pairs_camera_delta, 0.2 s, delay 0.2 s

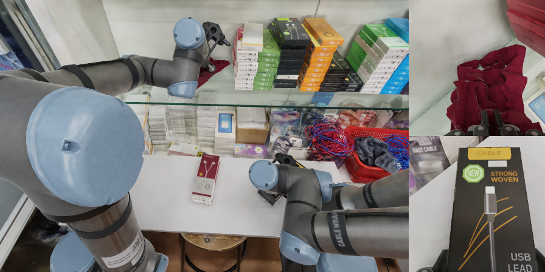R 275 189 826, 41 30 86, 66 56 -50, 88. L -4 -275 842, 11 -7 99, 75 66 -4, 10. Camera 773, -2 -66 -75

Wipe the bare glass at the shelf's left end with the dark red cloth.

R: position x=+0 y=+0 z=+0 | L: position x=+11 y=+1 z=+0 rotation rx=-0.2 ry=-0.3 rz=-1.0 grip=-10
